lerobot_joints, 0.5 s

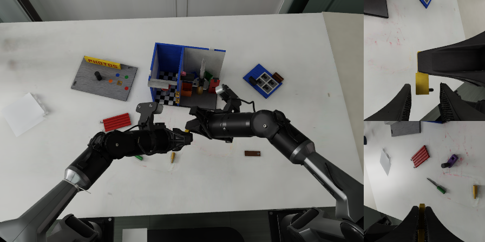R joints 34 83 -59 48 39 23, 260 -2 221, 23 71 -66, -24 -62 -75, 6. L joints -36 73 -48 -52 36 5, 229 22 226, 26 -72 -65, -25 -70 67, 30. Camera 4 38 957, 35 -2 -94, -3 -100 1
{"right_j1.pos": 33.6, "right_j2.pos": 83.4, "right_j3.pos": -58.6, "right_j4.pos": 48.2, "right_j5.pos": 39.4, "right_j6.pos": 23.2, "right_grip.pos": 6, "left_j1.pos": -36.4, "left_j2.pos": 73.2, "left_j3.pos": -48.3, "left_j4.pos": -51.5, "left_j5.pos": 36.1, "left_j6.pos": 5.4, "left_grip.pos": 30}

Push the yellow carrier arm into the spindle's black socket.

{"right_j1.pos": 33.6, "right_j2.pos": 83.4, "right_j3.pos": -58.6, "right_j4.pos": 48.2, "right_j5.pos": 39.4, "right_j6.pos": 23.2, "right_grip.pos": 0, "left_j1.pos": -36.9, "left_j2.pos": 73.7, "left_j3.pos": -47.5, "left_j4.pos": -51.9, "left_j5.pos": 34.2, "left_j6.pos": 5.7, "left_grip.pos": 30}
